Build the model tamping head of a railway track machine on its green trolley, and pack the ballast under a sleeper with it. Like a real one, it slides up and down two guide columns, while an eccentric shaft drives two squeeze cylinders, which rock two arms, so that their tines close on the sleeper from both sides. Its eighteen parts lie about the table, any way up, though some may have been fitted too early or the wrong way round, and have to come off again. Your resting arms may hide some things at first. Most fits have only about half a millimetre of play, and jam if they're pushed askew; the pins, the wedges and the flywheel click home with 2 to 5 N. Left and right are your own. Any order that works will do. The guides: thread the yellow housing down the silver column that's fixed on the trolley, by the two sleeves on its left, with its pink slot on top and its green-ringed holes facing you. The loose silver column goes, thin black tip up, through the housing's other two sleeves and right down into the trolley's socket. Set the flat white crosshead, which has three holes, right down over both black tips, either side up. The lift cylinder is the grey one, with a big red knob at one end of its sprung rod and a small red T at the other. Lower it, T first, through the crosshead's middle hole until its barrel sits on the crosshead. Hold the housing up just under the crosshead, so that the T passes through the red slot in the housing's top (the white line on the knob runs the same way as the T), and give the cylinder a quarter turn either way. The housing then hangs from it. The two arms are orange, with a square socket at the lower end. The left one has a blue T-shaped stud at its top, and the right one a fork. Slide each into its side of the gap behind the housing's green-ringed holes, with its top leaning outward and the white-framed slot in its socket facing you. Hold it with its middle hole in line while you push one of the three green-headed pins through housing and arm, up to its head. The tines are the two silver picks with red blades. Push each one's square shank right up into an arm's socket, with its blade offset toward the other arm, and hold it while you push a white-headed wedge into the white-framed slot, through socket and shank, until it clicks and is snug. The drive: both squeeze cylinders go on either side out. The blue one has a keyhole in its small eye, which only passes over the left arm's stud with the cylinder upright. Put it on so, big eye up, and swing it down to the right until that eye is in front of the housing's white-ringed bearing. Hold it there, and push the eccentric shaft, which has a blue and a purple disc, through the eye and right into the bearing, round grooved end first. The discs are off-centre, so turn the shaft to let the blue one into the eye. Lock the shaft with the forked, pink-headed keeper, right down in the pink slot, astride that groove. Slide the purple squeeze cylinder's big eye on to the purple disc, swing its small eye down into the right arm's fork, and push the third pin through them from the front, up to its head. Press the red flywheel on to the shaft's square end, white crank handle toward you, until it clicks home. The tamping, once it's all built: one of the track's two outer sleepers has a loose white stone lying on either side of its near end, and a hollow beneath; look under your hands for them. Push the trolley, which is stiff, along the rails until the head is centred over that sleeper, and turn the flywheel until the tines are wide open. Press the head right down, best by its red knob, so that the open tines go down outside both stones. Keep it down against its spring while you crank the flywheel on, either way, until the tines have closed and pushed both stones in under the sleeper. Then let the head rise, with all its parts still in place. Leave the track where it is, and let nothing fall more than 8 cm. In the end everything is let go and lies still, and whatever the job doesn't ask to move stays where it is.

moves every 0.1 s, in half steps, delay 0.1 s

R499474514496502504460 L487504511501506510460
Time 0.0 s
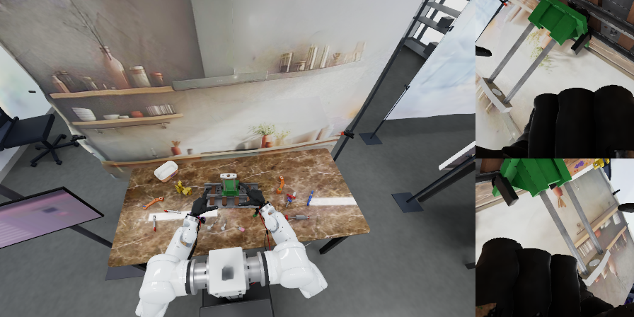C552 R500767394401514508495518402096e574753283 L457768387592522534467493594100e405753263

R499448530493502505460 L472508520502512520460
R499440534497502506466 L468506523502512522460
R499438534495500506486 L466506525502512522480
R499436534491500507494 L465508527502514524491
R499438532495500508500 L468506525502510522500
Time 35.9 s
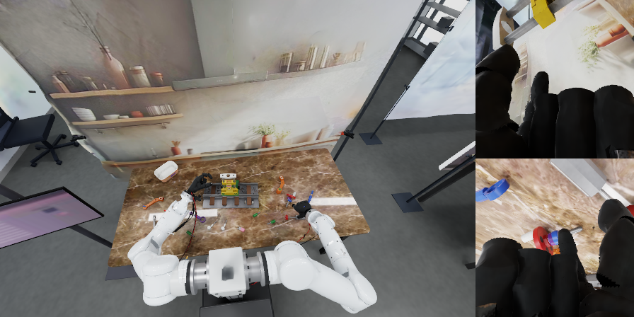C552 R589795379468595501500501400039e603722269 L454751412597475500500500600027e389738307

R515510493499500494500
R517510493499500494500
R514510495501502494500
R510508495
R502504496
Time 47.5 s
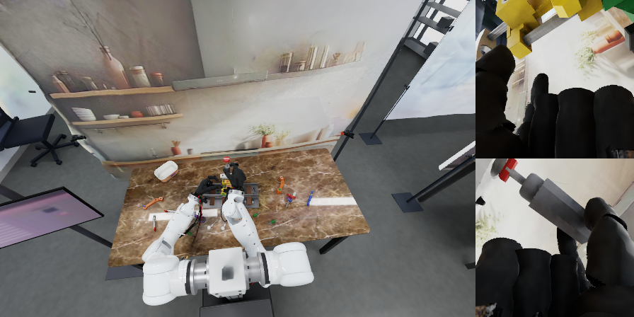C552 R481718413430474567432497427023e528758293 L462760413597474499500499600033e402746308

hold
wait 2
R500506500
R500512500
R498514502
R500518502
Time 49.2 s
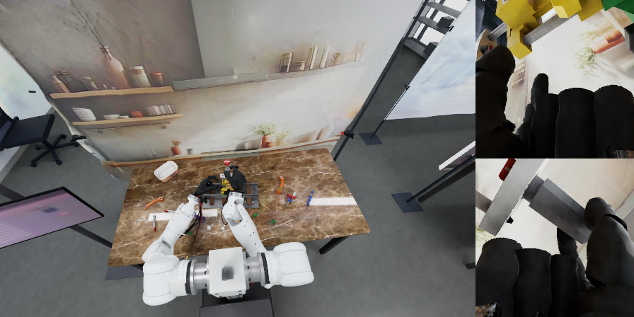C552 R481725413430474567431497427023e531759293 L462760413597474499500499600033e402746308

R500518500
R500512500
R500508500
R500504500
R500504500
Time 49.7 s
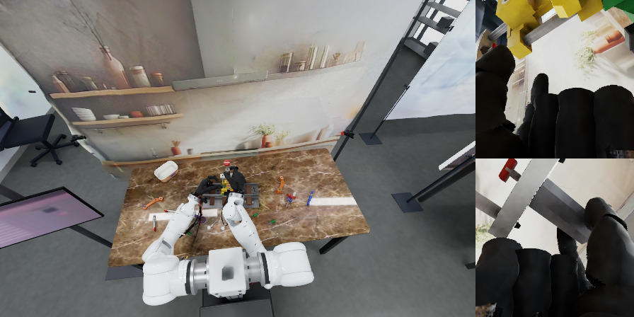C552 R481727413430474567432497427023e531759292 L462760413597474499500499600033e402746308

R500504500
R500504500
R500504500
R500504500
R500504500
R500504500
hold
hold
R500500500
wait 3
L520496500
L534492499
L536490497
L528494497
L524494498
L524494498
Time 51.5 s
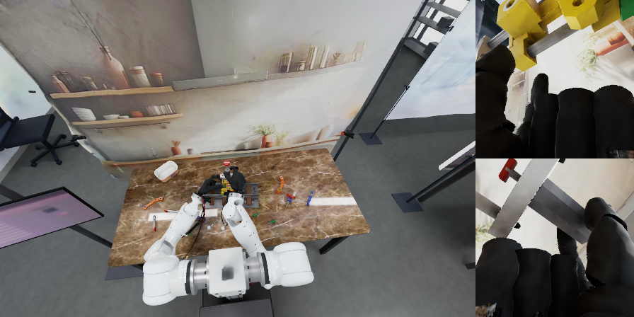C552 R481727413430474567432497427023e531759292 L468759413597474500500500600033e403747308

L520496498
L512498497
L512498497
L514498497
L518498498
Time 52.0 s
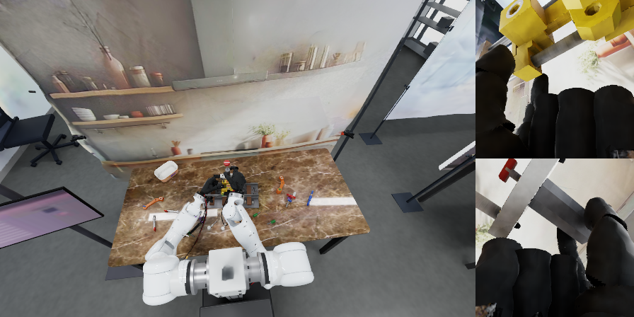C552 R481727413430474567432497427023e531759292 L471758413597474500500500600033e404747308

L514498499
L508498499
hold
hold
hold
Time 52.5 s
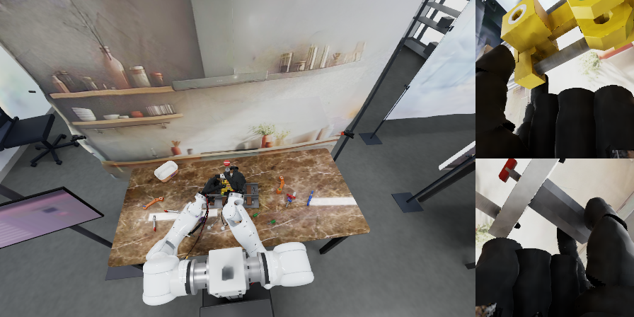C552 R481727413430474567432497427023e531759292 L473757413596474500500500600033e405748308

hold
L500502500500502502465
L500502500500502502465
L500500500500502502486
L500500500500500502486
L500502500500500502486
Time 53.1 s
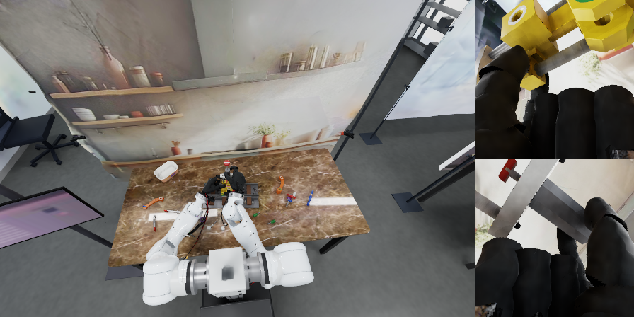C552 R481727413430474567432497427023e531759292 L474757413597474499501500600018e405748308

hold
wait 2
L500494500
L500488498
L500486498
L500482500
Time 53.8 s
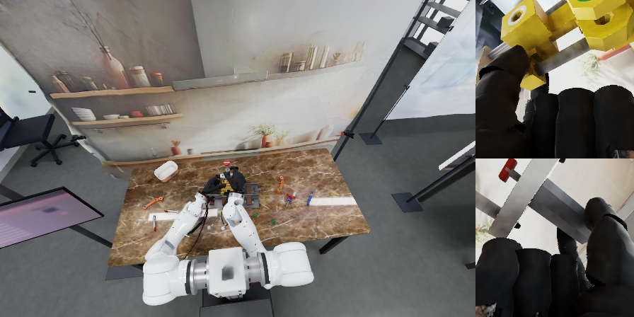C552 R481727413430474567432497427023e531759292 L474757413597476499501500600018e404747308

L500478500
L500480500
L500478500
L500478500
L500478498
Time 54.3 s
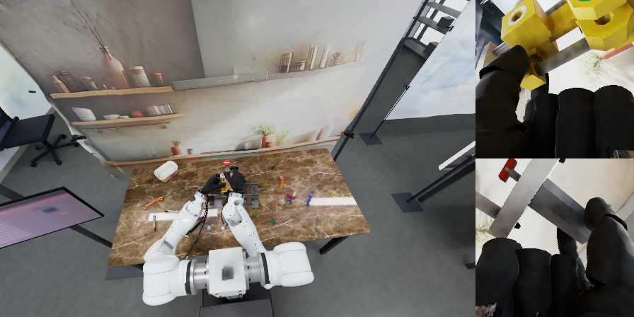C552 R481727413430474567432497427023e531759292 L474754413597476499501500600018e403747307

L500480498
L500478500
L500478500
L500478500
L500478500
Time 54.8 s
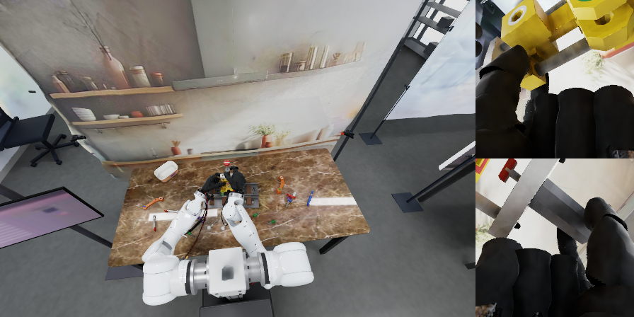C552 R481727413430474567432497427023e531759292 L474751413597476499501501600018e402747307

L500478500
L500478500
L500476498
L500478498
L500478500
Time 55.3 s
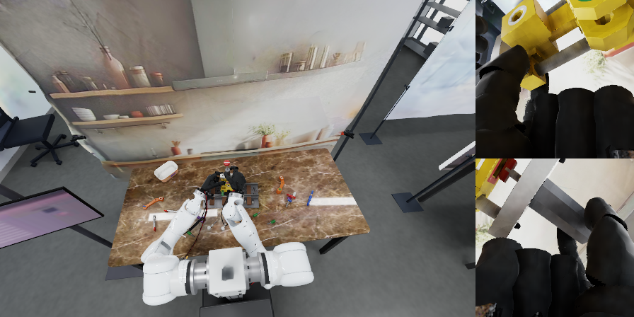C552 R481727413430474567432497427023e531759292 L474748413597476499501501600018e400746306

L500478500
L500478500
L500480498
L500500500500500500490
hold
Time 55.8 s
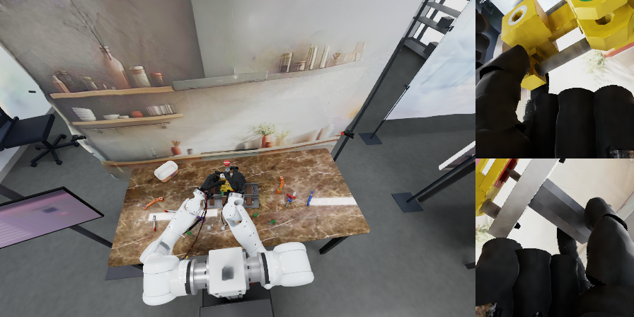C552 R481727413430474567432497427023e531759292 L474747413597477500501502600017e400746306

hold
hold
hold
hold
L500500500
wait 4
L500492500
L500486500
L500486500
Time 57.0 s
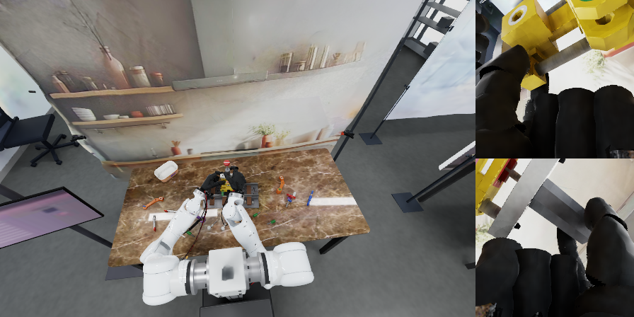C552 R481727413430474567432497427023e531759292 L474747413597477500501502600017e400746306

L500484500
L500478500
L500478500
L500478500
L500500500500500500490
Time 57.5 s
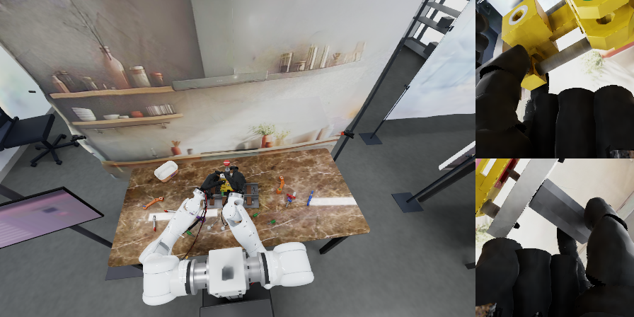C552 R481726413430474566432497427023e531759292 L474747413598478500500503600017e399745306

hold
hold
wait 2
L500504502
hold
hold
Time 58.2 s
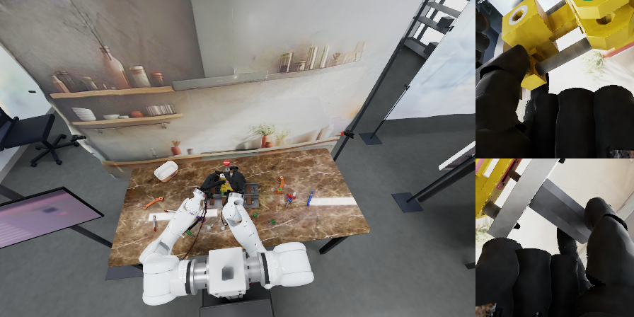C552 R481727413430474567432497427023e531759292 L474746413597478500501503600017e399745306

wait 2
L500498502
L500492500
L500486500
L500482500
L500486500
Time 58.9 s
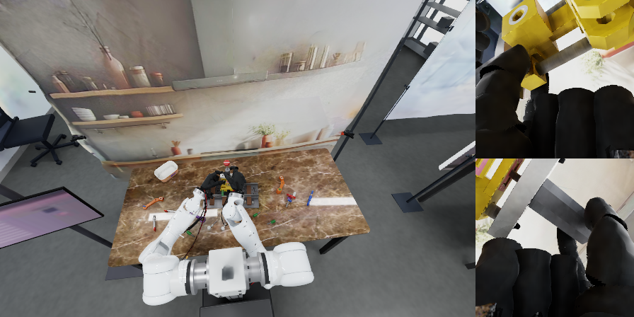C552 R481727413430474567432497427023e531759292 L474746413598478500500503600017e398745306

L500492502
L500496502
L500496502
L500496500
L500496500
L500496502
L500496502
L498498500
L496500498
L496500498
L496500498
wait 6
L496498498
L496494498
L496494498
L496494498
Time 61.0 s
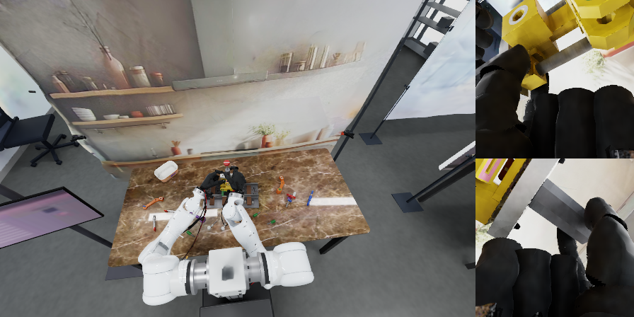C552 R481727413430474567432497427023e531759292 L474744413598478500500503600017e398745306

L496496498
L496496500
L496496500
L496496498
L496496498
L496496498
R500500500500484500490 L496496498
R500498500500466500490 L496496498
R500498500500460500490
R500498500500460500490
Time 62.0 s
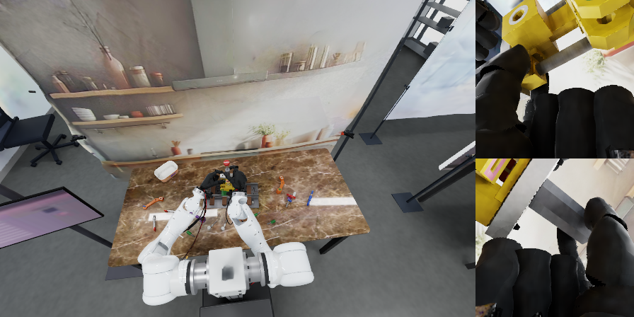C552 R480727413421474555444497418023e538759294 L473744413598478500500503600017e398745306

R500498500502460498490
R502498500502460498490
R502498500502462498490
R502498500500462498490
R500498502500460498490
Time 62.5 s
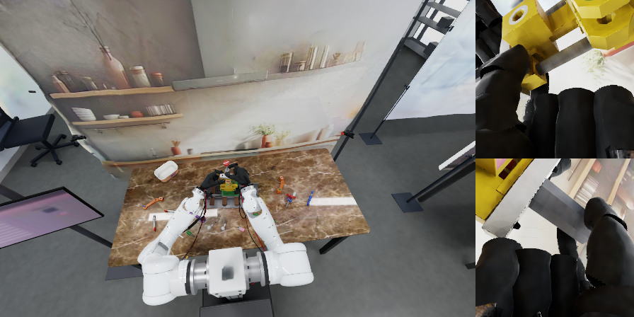C552 R480727413407473524476497403023e551758300 L473744413598478500500503600017e398745306

R500498502502460498490
R500500502502462500490
R500500502502462500490
R500500502502460498490
R500500502502460498490
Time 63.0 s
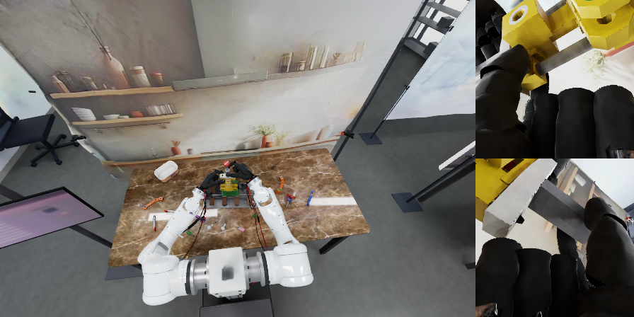C552 R480726413404473489512497401023e559754311 L473744413598478500500503600017e398745306

R498500502500460498490
R498500502500460498490
R498500502502460498490
R498500502502460498490
R496500502502460498490
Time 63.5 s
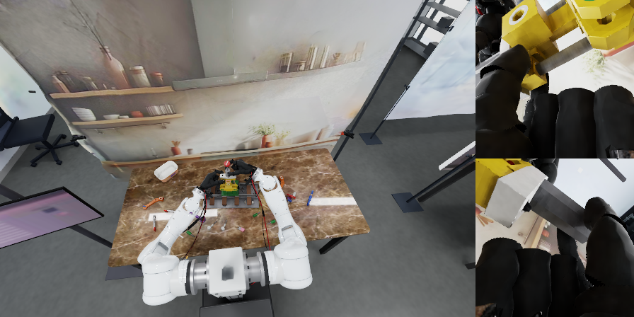C552 R480726412414473456547497412022e559745327 L473744413598478500500503600017e398745306

R496500502502460498490
R496500502500460498490
R496502504500460498490
R496502504502478498490
R494502503500494498490
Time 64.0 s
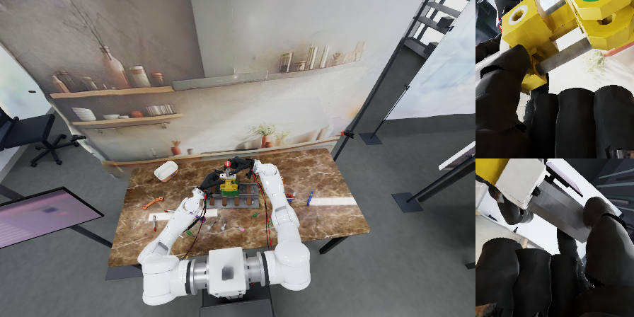C552 R480726412434473430573498432022e552732343 L473744413598478500500503600017e398745306

hold
hold
hold
R498500500500500498516 L500500498500500500516
R498500498500500500516 L500500498500500500516
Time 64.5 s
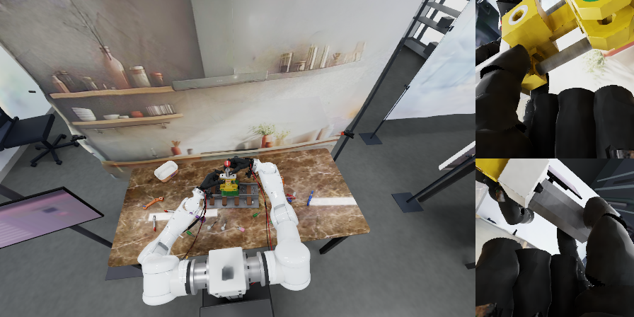C552 R480726413435473429574497433022e551730345 L473744413598478500500503600017e398745306

R498500498502500500514 L500500498500500500514
L498506502
L498506502
L498506502
L498504500
L498504500
L498504500
L498504502
L498504502
L498504502
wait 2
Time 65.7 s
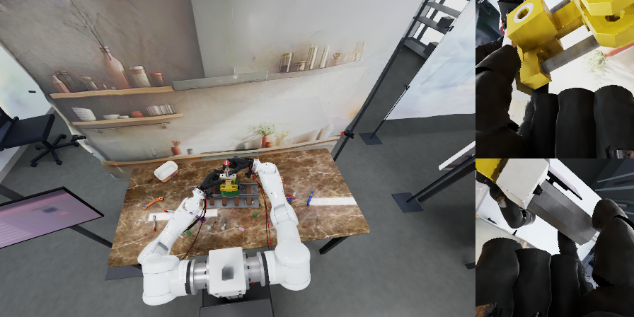C552 R480726412435474429574498433032e551730345 L473744413598478500500503600027e397745305

R515476511 L470506499
R528454525500502498500 L440510499
R528454527 L440514501
R541482516505506492500 L444522497495494510500
R557506509509510487500 L438528492495492516500
R571514510511514485500 L426530491494492518500
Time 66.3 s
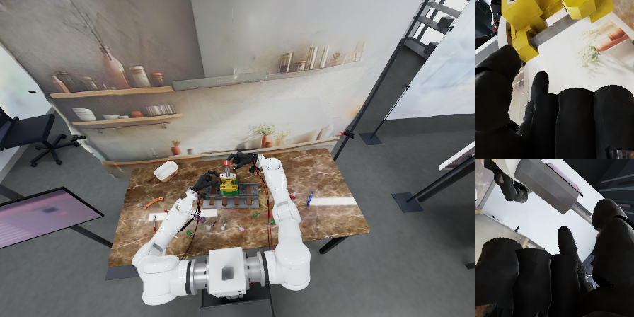C552 R487720416432478430572496431032e554727347 L461746412598481502498504600027e392743303

R542508506507508491500 L456518496495496510500
R538518497505506490500 L458520494495494512500
R547530490507508489500 L447526491495492516500
R563540490509512485500 L428532492492490519500
R539526491507508491500 L454522494495494514500
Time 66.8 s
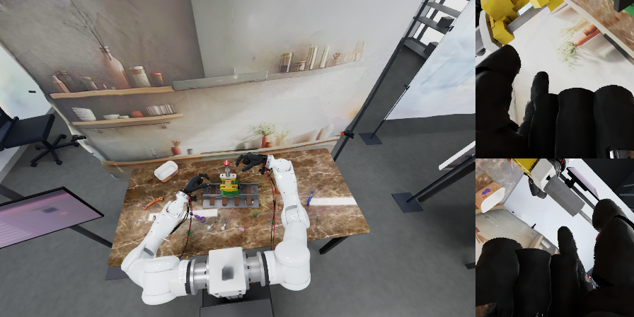C552 R500725416424491435565495424032e564730342 L447752411599493509491508599027e384738297

R535528487505506492500 L454522494495494514500
R544538484507508489500 L445528491493492515500
R558548481507510487500 L428532492492490519500
R535528485505506492500 L455520492495494514500
R531532485505506492500 L454520494495494514500
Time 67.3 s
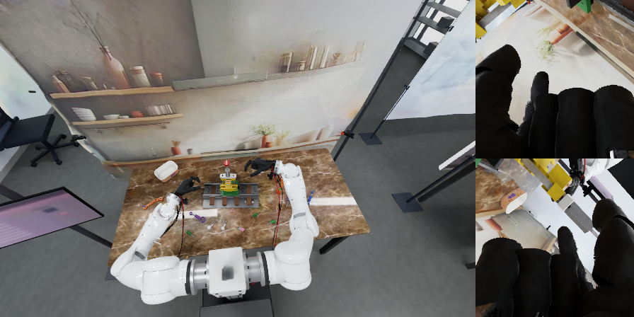C552 R511734413420501441559494420032e574733334 L434757409599507516484511598027e378733292

R540540480507508491500 L445526491495492516500e486488479
R552550475507510489500 L428532492494490520500e484486476
R532532483505506492500 L454524494495494512500
R528534480503504492500 L452524494495494512500
R536542475505506490500 L443528491493492515500
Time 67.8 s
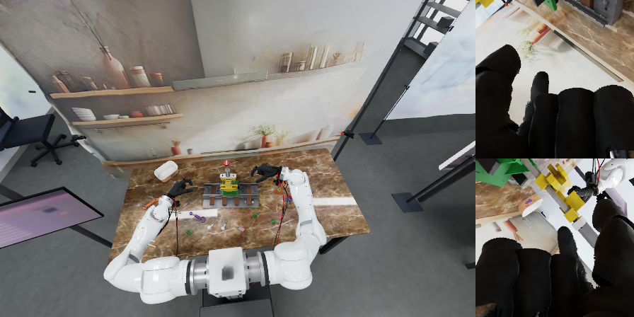C552 R520742409417511446554494416032e580736325 L422762408596519521477512596027e374730289

R547554470505508490500 L426534491492490521500
R528534480505506494500 L452522494495494514500
R526536478503506494500 L452522494495492512500
R535542473505506492500 L442526493493490515500
R545556468505506490500 L426532491492490519500
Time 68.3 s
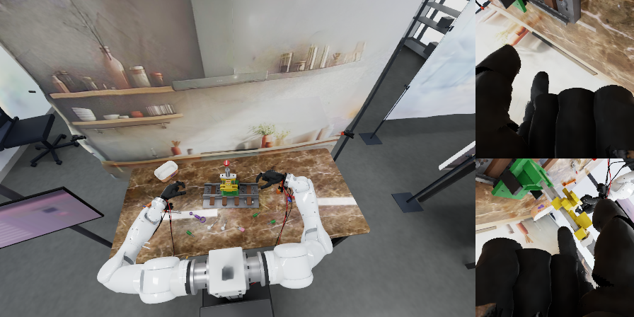C552 R528752403415519451549495413032e585738317 L408768407591532526469514594027e371726286

R528534480503504494500e503512470 L452520494495494514500
R526534478503506494500e501514468 L452522494495494514500
R531540473505506494500 L443528491494492518500
R537556465505506492500 L427534489492490519500
R526536478503506494500 L453524492493494511500
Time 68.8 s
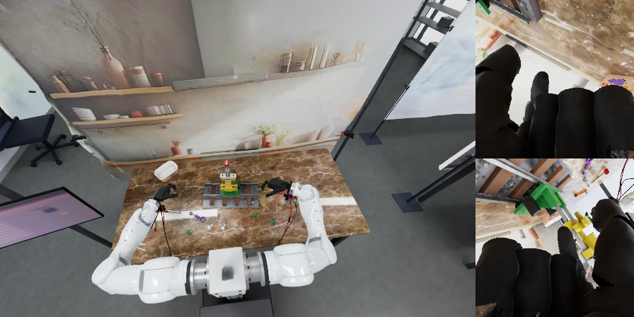C552 R536763397414526456544496411032e587741307 L394774405584546530460513591027e369723284

R524534476503506494500 L455524492493494511500
R529542472505506494500 L444528493492492517500
R533556465503506494500 L428532492492490519500
R522536476 L452520494497494512500
R524536476502504496500 L452520494495492514500
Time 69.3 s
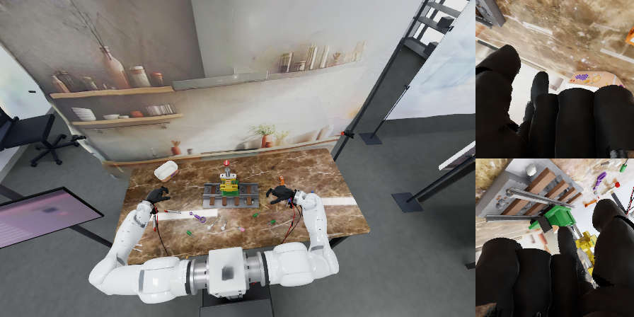C552 R543773390414532461540496408032e588742299 L381780404575557533453512587027e368720284

R529544472505506492500 L442526493492492517500
R533556463503508492500 L430530492492490519500
R523540470e554450485 L452520494495494512500
R519544466499500494500e541458490 L454520494495494512500
R523554464501502492500 L440526493494492518500
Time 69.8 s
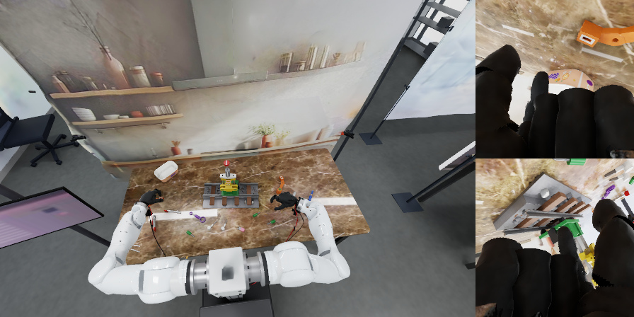C552 R549782384414538467536499407032e595737293 L368785402566567534446510584027e368720284

R530564457501504492500 L430532492492490519500
R519542470e515482489 L456520494495494512500
R521540472500504496500 L456520496495494512500
R527550466503504494500 L444526493495492516500
R529556462500506496500 L436530492492490517500
